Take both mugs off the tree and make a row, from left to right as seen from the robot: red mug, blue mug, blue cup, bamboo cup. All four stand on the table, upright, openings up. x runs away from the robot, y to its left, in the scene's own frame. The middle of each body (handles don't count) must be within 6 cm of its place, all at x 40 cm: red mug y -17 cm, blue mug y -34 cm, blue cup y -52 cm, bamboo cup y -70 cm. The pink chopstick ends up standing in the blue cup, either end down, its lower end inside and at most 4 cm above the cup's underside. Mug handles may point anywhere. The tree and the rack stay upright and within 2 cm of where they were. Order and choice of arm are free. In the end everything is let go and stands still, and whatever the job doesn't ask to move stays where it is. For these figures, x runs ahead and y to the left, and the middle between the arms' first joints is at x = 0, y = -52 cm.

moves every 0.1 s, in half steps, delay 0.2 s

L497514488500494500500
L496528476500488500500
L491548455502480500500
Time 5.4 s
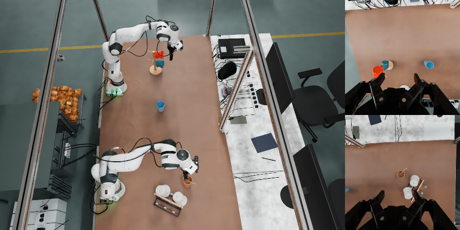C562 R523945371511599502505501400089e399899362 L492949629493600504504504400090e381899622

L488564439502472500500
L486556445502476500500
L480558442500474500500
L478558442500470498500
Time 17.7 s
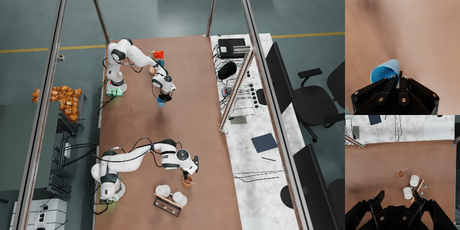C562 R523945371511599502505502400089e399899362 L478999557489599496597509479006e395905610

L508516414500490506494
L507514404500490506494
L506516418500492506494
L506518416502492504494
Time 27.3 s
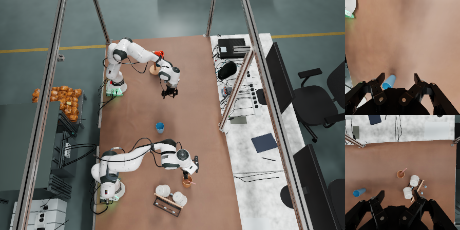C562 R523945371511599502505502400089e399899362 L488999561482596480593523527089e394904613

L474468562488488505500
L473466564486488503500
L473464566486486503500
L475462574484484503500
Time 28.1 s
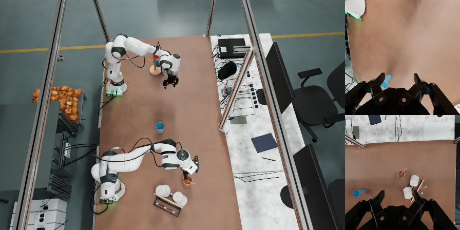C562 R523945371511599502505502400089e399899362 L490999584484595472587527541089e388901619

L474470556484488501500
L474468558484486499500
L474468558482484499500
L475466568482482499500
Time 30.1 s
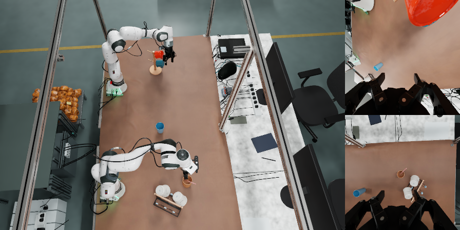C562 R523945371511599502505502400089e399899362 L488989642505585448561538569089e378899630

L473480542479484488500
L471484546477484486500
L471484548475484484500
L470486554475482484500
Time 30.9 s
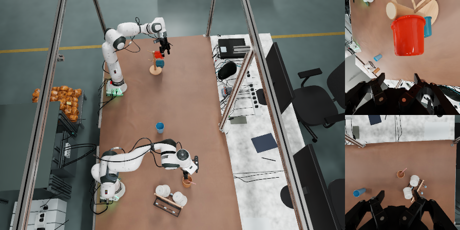C562 R523945371511599502505502400089e399899362 L480987664522576438550546574089e376899634

L486500527481490485500
L489498517483492485500
L491496511485494485500
L494494506487494487500
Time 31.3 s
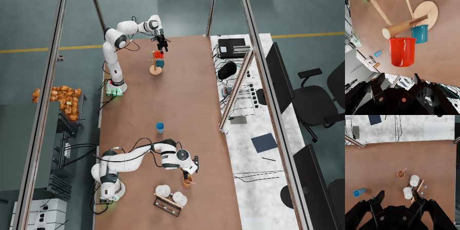C562 R523945371511599502505502400089e399899362 L477988671528571435547549574089e377900637

L494494504487496487500
L494494504487496487500
L494494504487496487500
L494494506487496487500
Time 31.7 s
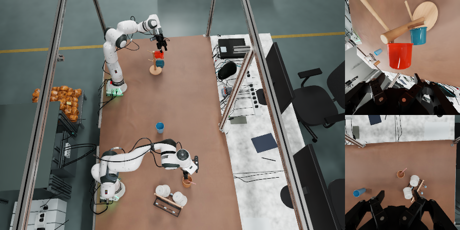C562 R523945371511599502505502400089e399899362 L476988674531568434545551573089e377900638

L496494504489496487500
L500492500491498487500
L502490494491498487500
L503490490491498487500
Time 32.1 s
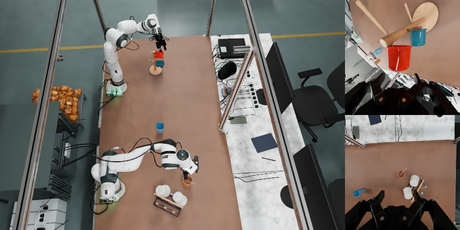C562 R523945371511599502505502400089e399899362 L475988676532567433545552573089e378900639

L503490490493500487500
L503490492493500489500
L503492492493500489500
L503492492493500489500
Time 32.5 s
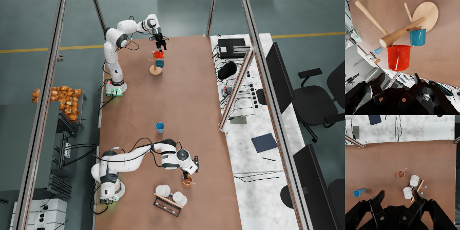C562 R523945371511599502505502400089e399899362 L475988676533567433545552573089e378900639

L503492492493500489500
L503490492493500489500
L503490492493500489500
L500492494495498492500
L500494494495498492500
L501494492495498492500
L501494492495500492500
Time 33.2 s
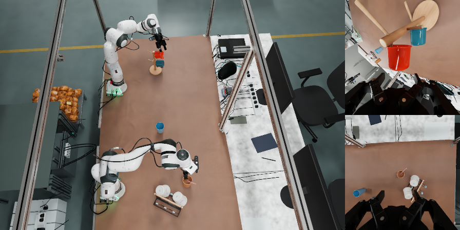C562 R523945371511599502505501400089e399899362 L475988676534565432545552573089e378900639

L501496492495500492500
L501496492495500492500
L501496492495498492500
L500496494494498494500
L498496494494498494500
L499496492494498494500
L493506489494500494500
L485516487492500495500
L475530484490502495500
L469534484490502495500
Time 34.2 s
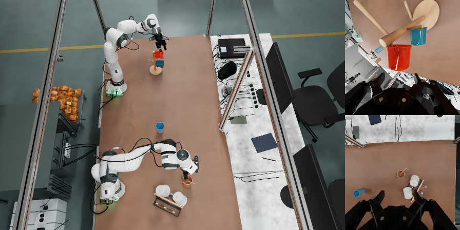C562 R523945371511599502505501400089e399899362 L475988675534565432546552572089e378900639

L473528486490500493500
L477522488492500493500
L479516486494500494500
L483514487494498494500
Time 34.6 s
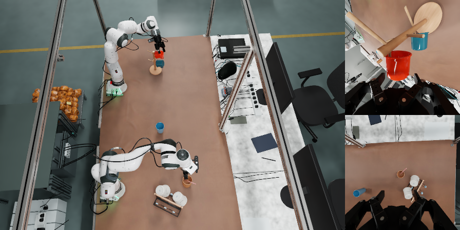C562 R523945371511599502505501400089e399899362 L471994675532563430546555570089e378901640

L483512487496498494500
L483512489496498494500
L485512491499498492500
L485512491499498492500
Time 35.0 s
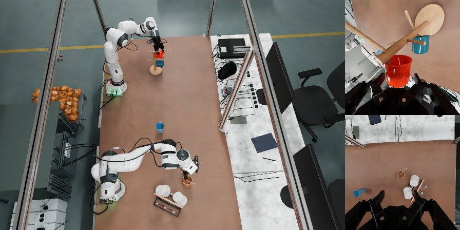C562 R523945371511599502505501400089e399899362 L468996674532562429546556569089e378901640

L487510491499498492500
L491506491500498494500
L494502494500498494500
L496500494500498494500
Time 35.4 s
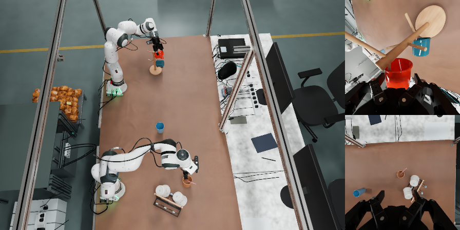C562 R523945371511599502505501400089e399899362 L467998673532562428546556569089e378901640

L496500494500498494500
L496500494500498494500
L496500494500498494500
L496498496500496494500
L498494496500496494500
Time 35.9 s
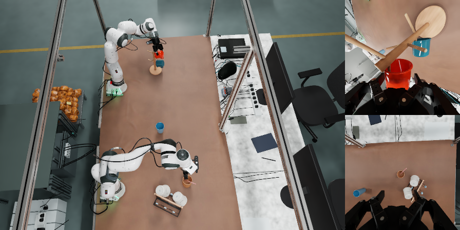C562 R523945371511599502505501400089e399899362 L466999673532562428547556569089e378901640

L500492494
L502490494
L502490494
L502490494
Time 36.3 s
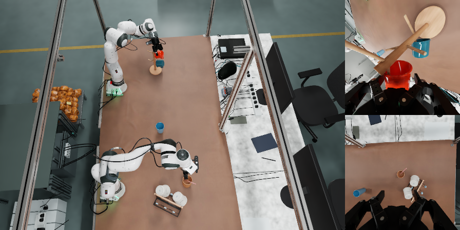C562 R523945371511599502505501400089e399899362 L466999673533562429547555569089e377900640

L504492496
L504492496
L504492496
L504492496
L504492496
L502492496
L500494496
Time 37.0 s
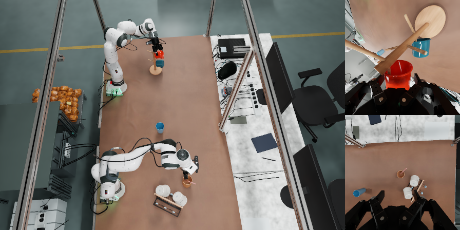C562 R523945371511599502505501400089e399899362 L466999673534561429547555569089e377900640

L500496496
hold
hold
hold
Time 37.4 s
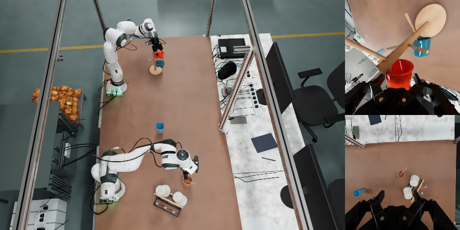C562 R523945371511599502505501400089e399899362 L466998673535561429547554570089e376900639

hold
L500500500500500500460
L500500500500500500460
L500500500500500500460
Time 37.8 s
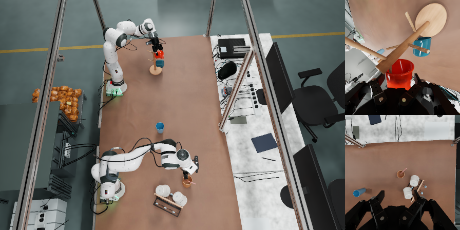C562 R523945371511599502505501400089e399899362 L466998672535561429547554570089e376900639

L500500500500500500460
L500500500500500500460
L500500500500500500460
L500500500500500500460
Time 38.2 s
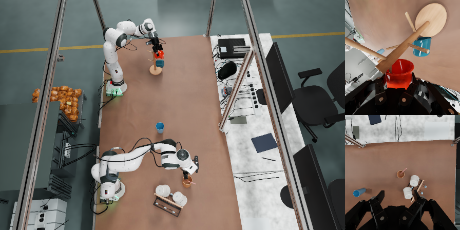C562 R523945371511599502505501400089e399899362 L466998672535561429547554570072e376900639

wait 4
L506490500
L514480499
L526468498
L536458497
L548450499
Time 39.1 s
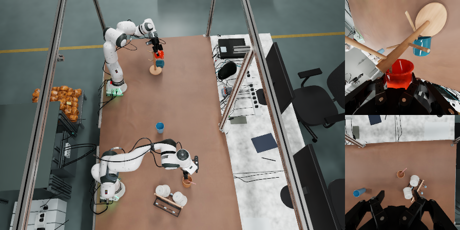C562 R523945371511599502505501400089e399899362 L468997671535561429548554569072e376900639

L556448500
L558450498
L558456496
L550464498498502506490
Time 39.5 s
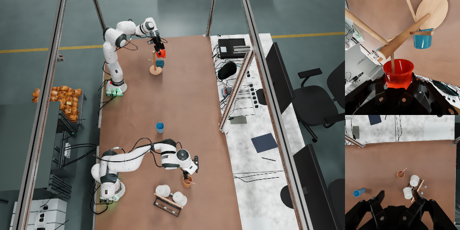C562 R523945371511599502505501400089e399899362 L473991671536561430548552570072e376900638

L544470499498502506490
L534480502496502506490
L524490504496502506490
L518496505495502508490
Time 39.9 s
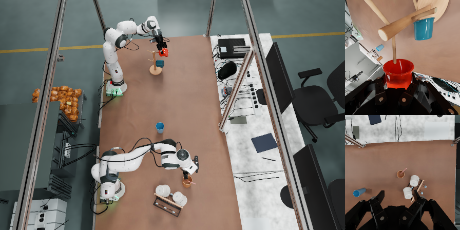C562 R523945371511599502505501400089e399899362 L478986670537561430548552571072e376900638

L516500505495502508490
L516498505495502508490
L514498505496502506490
L514496505496502506490
L514496503496502506490
L514498503496502506490
L514498505496502506490
L514498505496502506490
L514498505496502506490
L514498505496504506490
L526512506500506506490
L539528511506508506490
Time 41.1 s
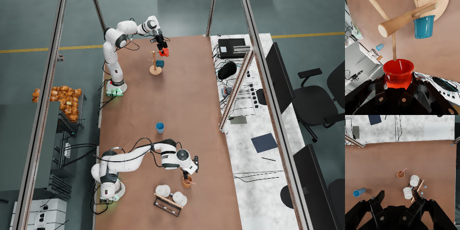C562 R523945371511599502505501400089e399899362 L479986670537561430548553570072e378900638

L555550514512510507490
L569566517518512505490
L565566519518512505490
L565570519520516503490
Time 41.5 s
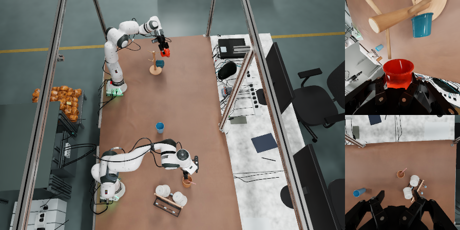C562 R523945371511599502505501400089e399899362 L484990670534563431548551571072e382902639

L565574521524518504490
L566578525526518504490
L551562522522516506490
L551566520524518506490
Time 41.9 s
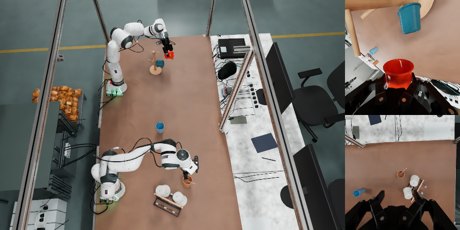C562 R523945371511599502505501400089e399899362 L494999671531569435552546573072e391905641

L551570522528518506490
L559578522532520506490
L549564518528518506490
L551568516530520506490
